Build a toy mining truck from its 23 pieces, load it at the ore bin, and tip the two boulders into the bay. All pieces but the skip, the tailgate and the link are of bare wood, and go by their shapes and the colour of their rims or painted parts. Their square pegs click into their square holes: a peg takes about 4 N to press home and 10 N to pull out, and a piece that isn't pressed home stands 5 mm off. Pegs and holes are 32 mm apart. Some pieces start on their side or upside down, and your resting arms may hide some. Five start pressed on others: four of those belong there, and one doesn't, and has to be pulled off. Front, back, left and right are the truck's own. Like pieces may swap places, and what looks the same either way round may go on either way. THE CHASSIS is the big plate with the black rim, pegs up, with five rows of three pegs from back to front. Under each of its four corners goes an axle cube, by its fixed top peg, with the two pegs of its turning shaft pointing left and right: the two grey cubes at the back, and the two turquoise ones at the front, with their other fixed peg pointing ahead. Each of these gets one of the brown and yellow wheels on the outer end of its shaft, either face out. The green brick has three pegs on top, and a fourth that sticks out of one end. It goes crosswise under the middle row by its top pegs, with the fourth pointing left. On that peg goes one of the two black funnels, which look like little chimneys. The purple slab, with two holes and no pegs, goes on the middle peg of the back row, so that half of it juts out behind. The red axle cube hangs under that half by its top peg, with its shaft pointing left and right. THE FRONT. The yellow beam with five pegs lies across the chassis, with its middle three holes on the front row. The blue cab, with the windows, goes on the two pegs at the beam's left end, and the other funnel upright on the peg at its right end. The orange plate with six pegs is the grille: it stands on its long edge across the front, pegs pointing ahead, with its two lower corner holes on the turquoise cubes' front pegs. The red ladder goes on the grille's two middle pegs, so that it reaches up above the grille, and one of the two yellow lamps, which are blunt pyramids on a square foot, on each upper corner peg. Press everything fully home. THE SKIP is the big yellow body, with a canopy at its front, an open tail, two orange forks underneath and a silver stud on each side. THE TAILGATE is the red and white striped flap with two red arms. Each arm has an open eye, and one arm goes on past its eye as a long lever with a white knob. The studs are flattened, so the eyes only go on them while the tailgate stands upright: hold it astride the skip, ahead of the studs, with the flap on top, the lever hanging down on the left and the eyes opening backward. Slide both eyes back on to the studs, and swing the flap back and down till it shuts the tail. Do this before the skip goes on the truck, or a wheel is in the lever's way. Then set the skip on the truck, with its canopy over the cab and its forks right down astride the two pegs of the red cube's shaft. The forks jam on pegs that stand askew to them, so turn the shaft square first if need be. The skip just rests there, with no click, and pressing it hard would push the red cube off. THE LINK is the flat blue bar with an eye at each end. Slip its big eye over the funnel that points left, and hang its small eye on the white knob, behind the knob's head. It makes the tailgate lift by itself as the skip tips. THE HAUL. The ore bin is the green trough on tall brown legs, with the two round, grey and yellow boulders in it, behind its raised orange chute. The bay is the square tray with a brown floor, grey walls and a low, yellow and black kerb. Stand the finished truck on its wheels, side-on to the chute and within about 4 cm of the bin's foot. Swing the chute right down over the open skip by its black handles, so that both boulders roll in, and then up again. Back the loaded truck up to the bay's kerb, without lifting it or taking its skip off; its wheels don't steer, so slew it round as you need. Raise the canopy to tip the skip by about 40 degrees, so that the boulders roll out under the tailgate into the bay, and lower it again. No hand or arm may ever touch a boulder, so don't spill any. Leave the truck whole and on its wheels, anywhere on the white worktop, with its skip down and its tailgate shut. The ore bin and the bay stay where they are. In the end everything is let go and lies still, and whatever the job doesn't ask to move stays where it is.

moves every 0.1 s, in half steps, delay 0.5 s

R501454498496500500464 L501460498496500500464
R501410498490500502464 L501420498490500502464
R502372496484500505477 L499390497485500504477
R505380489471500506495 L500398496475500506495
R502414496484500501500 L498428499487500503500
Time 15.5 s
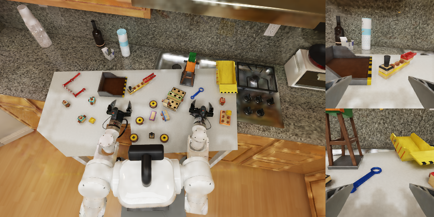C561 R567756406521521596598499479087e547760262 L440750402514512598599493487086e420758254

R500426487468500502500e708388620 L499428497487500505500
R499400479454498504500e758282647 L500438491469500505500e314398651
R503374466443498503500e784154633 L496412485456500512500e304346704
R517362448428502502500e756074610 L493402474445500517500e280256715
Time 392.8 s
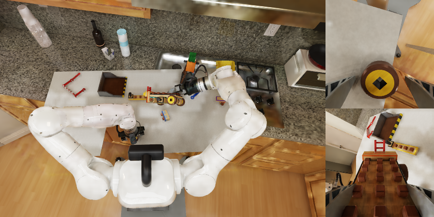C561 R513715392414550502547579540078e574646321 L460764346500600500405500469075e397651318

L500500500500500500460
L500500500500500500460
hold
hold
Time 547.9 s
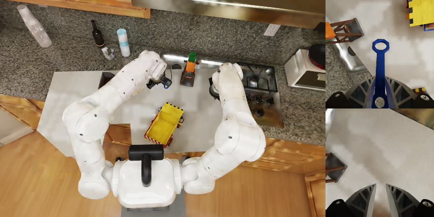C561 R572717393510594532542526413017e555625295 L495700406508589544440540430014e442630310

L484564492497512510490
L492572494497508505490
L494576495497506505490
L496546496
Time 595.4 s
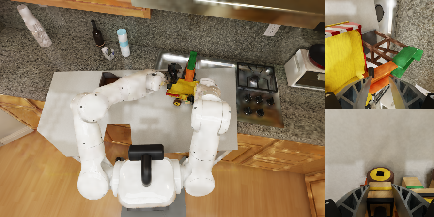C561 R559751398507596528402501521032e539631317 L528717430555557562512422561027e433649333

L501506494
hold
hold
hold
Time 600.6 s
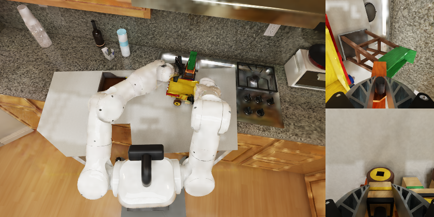C561 R559751398507596528402501521032e539631317 L536714440550559563513423562012e447654337

L504488511
L505486518
L505484522
L506484525
L505486527
L505488527
L501492525
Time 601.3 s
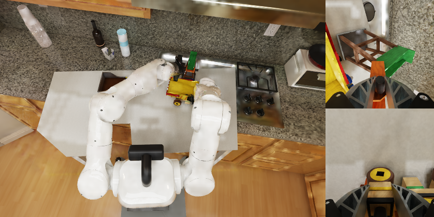C561 R559751398507596528402501521032e539631317 L536713441551559563513423562012e448655337

L500494518
L499496515
L501496516
L499496515
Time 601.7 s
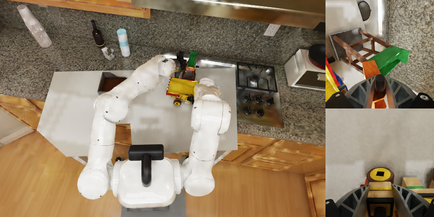C561 R559751398507596528402501521032e539631317 L538711445551559563513423562013e452658338

L500498513
L501498512
L499498511
L498498508
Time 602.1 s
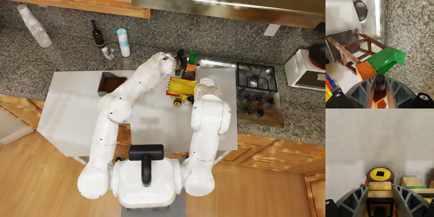C561 R559751398507596528402501521032e539631317 L539710449551559563513423562013e454661339

L497498505
L498498504
hold
hold
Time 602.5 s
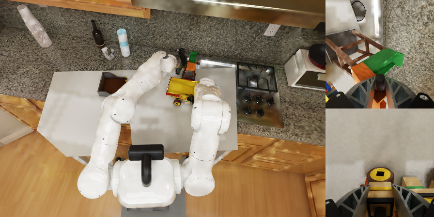C561 R559751398507596528402501521032e539631317 L539710451551559563513423562012e457664340

hold
L497498501500500500516
L497498501500500500516
L500502500500500500510
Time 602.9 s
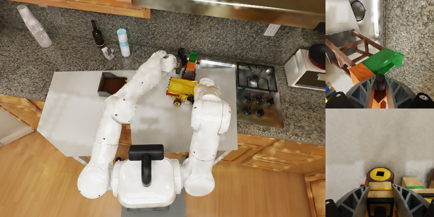C561 R559751398507596528402501521032e539631317 L539710451551559563513423562012e457665340

hold
hold
hold
hold
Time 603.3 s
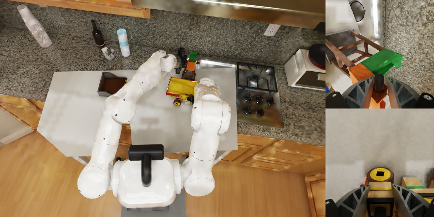C561 R559751398507596528402501521032e539631317 L539710452551559563513423562022e457665340

L485482481
L469464463
L467452450
L473460442
L485482462
L499496484
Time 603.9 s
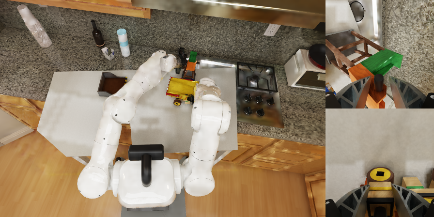C561 R559751398507596528402501521032e539631317 L538710451551559563513423562027e456663340

L505506494
L504500497
hold
hold
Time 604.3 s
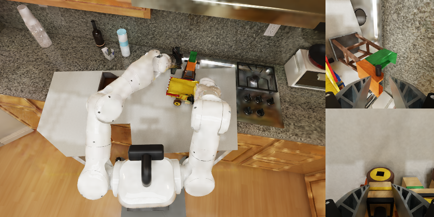C561 R559751398507596528402501521032e539631317 L531702444550559564512422562027e446652335

hold
L511512510
L517522520
L519528525
L515524528
L509514518
L508512515500500500495
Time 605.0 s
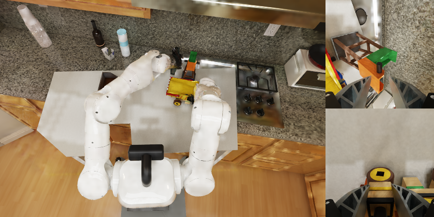C561 R559751398507596528402501521032e539631317 L531701443551559563513422562027e446651335

L507510517502500501495
L508514515502500501495
L506510514
L505510512
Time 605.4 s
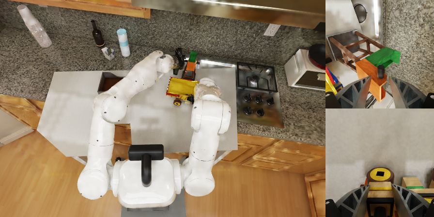C561 R559751398507596528402501521032e539631317 L535706446551559563513423562027e451656338

L505510512
L503506508
L503504508
L503506508
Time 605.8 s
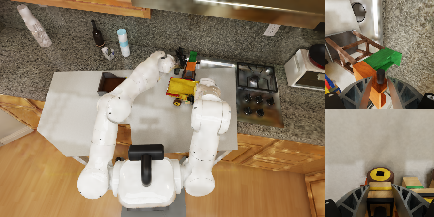C561 R559751398507596528402501521032e539631317 L537708449551559563513422562022e454660339

L502506505500500500495
L500504504500500500495
L499500502500500500495
L500502500500500500495
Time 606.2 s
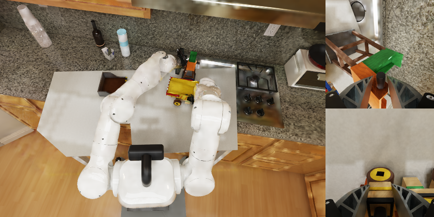C561 R559751398507596528402501521032e539631317 L539709451551558563513422562022e456663340

L500502500500500500495
L499500502500500500495
L497500501500500500495
L497500501500500500495
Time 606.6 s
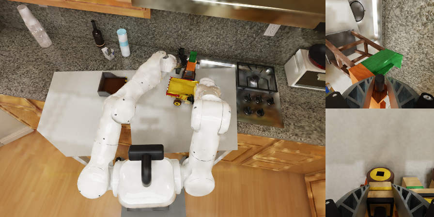C561 R559751398507596528402501521032e539631317 L539710452551558563513422562017e457664340

L499500502500500500495
L499500502500500500509
hold
hold
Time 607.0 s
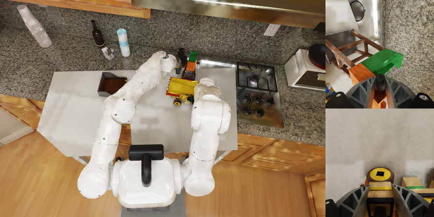C561 R559751398507596528402501521032e539631317 L539710451551558563513422562012e457664340

hold
hold
L499500502
L500500504
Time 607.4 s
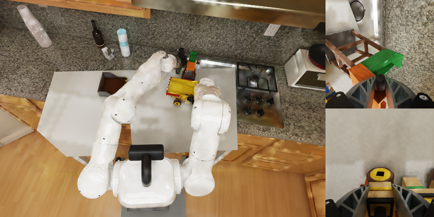C561 R559751398507596528402501521032e539631317 L539710452551558563513422562012e457665340

L501500507
L501500507
L501500507
L503500508
L502500505
hold
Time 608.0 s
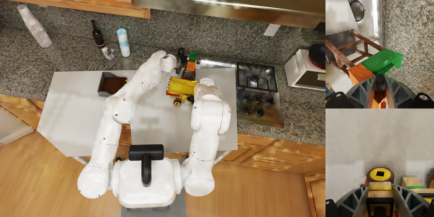C561 R559751398507596528402501521032e539631317 L539710452551558563513422562012e458665341

L500498500500500500516
L500498500500500500516
L502500501500500500510
L503500499
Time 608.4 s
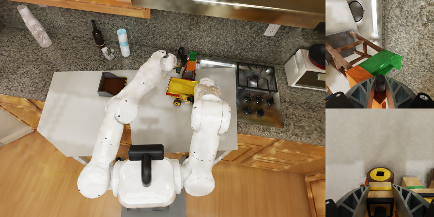C561 R559751398507596528402501521032e539631317 L539710453551559563513422562013e459667341

hold
hold
hold
L486484482
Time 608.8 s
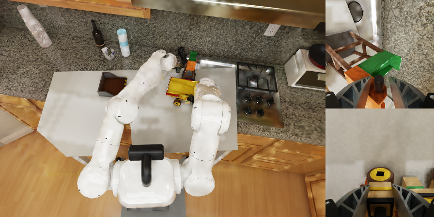C561 R559751398507596528402501521032e539631317 L539710454551558563513422562027e459667341

L473468464
L467456455
L472462448
L485480466
L497494487
L502504496
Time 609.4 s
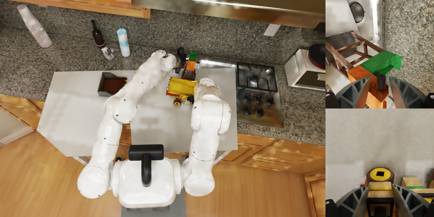C561 R559751398507596528402501521032e539631317 L537709452551558563513422562027e457664340

hold
hold
hold
hold
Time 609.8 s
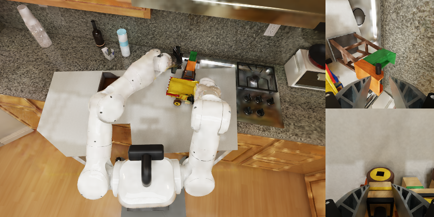C561 R559751398507596528402501521032e539631317 L532702445551558564513422561027e447653336

L471502490498498499500
L443504481495498497500
L431502477495498497500
R487500503 L435504474495498497500
R476500504 L435506473494498499500
R469502505 L433504474494498499500
R466502506 L435504474495498497500
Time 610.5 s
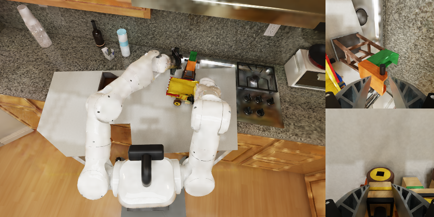C561 R559751398507596528402501521032e538631317 L529703444551559563512423563027e444652335

R464502505499502502490 L432504475495498497500
R462502504 L432504475494498499500e457482470
R459500502 L432504475494498499500e458482468
R454502502499502502490 L430504474495496497500
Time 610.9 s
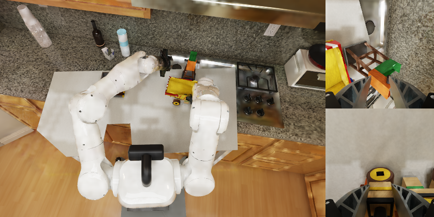C561 R556751399507596528402501521032e537631317 L515703439551561561509425566027e431647331

R454502502 L431504477495496497500
R452500503497502501490 L434504476494498499500
R449500504497504501490 L432502475494498499500
R448502506 L431502477496498498500
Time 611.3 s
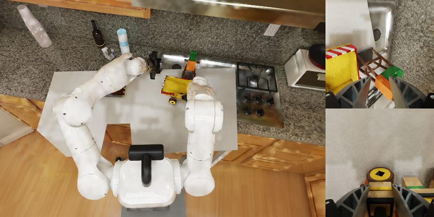C561 R550751400507596528403501522032e533631317 L501704435551562560506428569027e421644326

R451502505 L432504475496498498500
R448500506500502500490 L430504474495496497500
R445500507e494504504 L431502477495496497500
R445502508e503504508 L433502478495498497500
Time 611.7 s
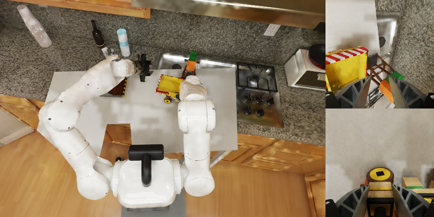C561 R541751402508596527403501525032e527632317 L487705430551564558503431573027e411643320

R442502509 L432504475495498497500
R442500509499500502490 L431502477495496497500e472502466
R444500510 L431502477494496499500e476502468
R444500510e505508516 L428502478494498499500
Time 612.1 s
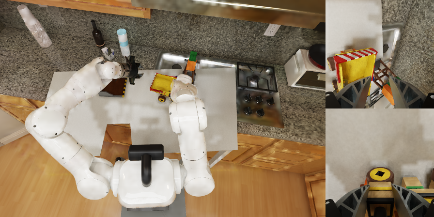C561 R531751403509596528404501527032e521633318 L473706425551565557500434575027e402644314

R446500511e514508518 L430502479495498497500
R446502511 L429500481495496497500
R445500513499496502490 L427498480496496498500
R446500514 L429498481496496498500
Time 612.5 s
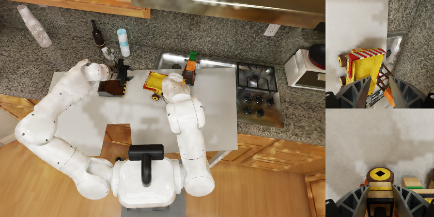C561 R521751406509596528404501528032e519635319 L459707420551566555498437578027e395645307

R449500513499494502490e507514521 L430500479495496497500
R451500514499494502490e514514522 L427500480495496497500
R454502513499494502490 L427500482497496496500
R454500513499492502490 L427498480497496496500
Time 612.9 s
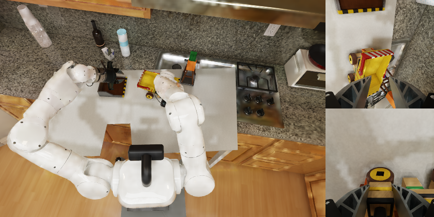C561 R511751408509596528404501528032e519637322 L445708415551568553495441581027e389648302

R459500511500492500490 L428500478495496497500e487508480
R463500511500494500490e508516520 L433498482495496497500e492506485
R475500506e519512520 L453498490
R471502508497492501490 L480496499
